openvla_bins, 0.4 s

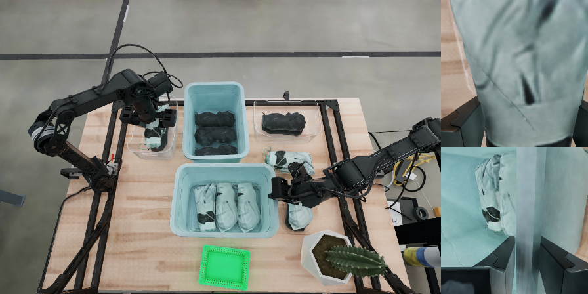R 166 156 762, -67 28 68, 74 29 61, 16. L -244 -72 899, 1 43 90, 100 8 -5, 54. Camera 934, -1 -41 -91

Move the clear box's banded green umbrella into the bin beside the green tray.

128 128 128 128 128 128 0 134 134 115 128 129 128 44
